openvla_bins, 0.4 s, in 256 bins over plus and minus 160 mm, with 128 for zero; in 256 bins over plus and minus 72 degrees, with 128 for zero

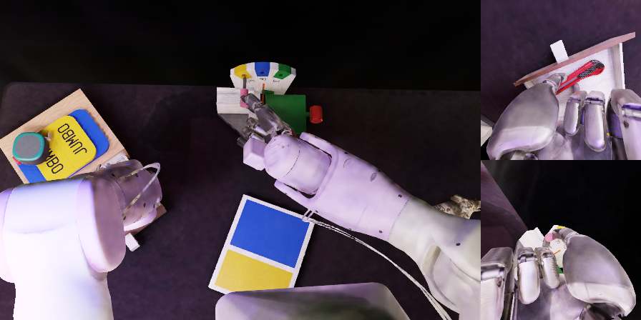R 7 -122 1017, -71 -67 23, 0 -33 -94, 12, tips -52 -86 192, -47 -103 193, -28 -77 100, -9 -79 93, 10 -87 83. L -255 120 1039, -3 68 73, -87 -37 31, 23, tips -48 80 195, -48 112 196, -23 75 103, -3 77 97, 16 85 87. Camera 1050, 0 -33 -95

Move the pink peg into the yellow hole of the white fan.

128 124 129 128 128 128 0 128 128 128 128 128 128 128 128 128 128 128 128 128 128 128 128 128 128 128 128 128 0 128 128 128 128 128 128 128 128 128 128 128 128 128 128 128
